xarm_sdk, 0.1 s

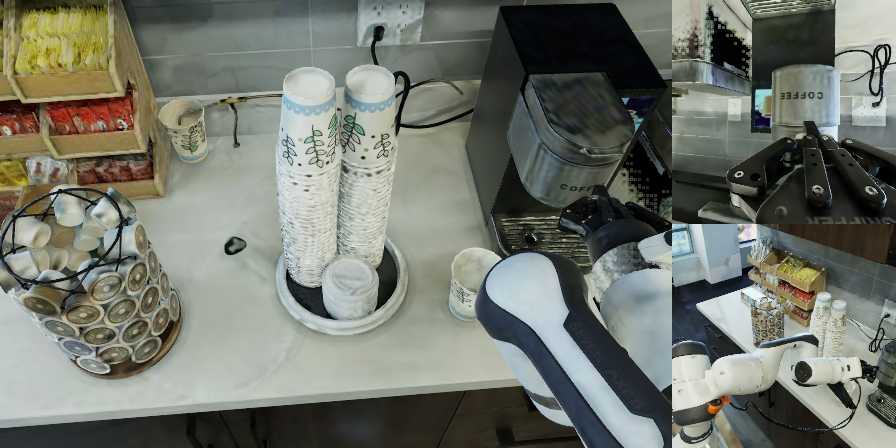R 625 -328 297, 93 -13 -34, 13 99 0, 1. Camera 147 -7 850, 60 3 -80, 4 -100 -1
arm.set_servo_cartesian([625.1, -327.8, 297.3, -179.3, 70.1, 173.0])
arm.set_gripper_position(6)

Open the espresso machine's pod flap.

arm.set_servo_cartesian([654.3, -334.7, 300.0, -180.0, 70.2, 172.8])
arm.set_gripper_position(0)
